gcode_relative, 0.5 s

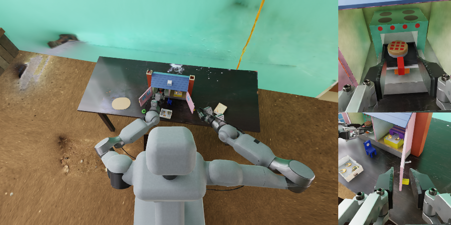R 455 -201 191, 78 38 -50, 44 -90 0, 23. L 679 67 66, 93 -15 -34, -16 -99 0, 40. Camera -142 7 1274, 47 -1 -88, 0 -100 1

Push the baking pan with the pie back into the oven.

T1 G91 G1 X0.0 Y0.0 Z0.0 A0.0 B0.0 C0.0 S23.6
T2 G91 G1 X0.8 Y-2.0 Z0.3 A-0.2 B-0.2 C-0.2 S25.4
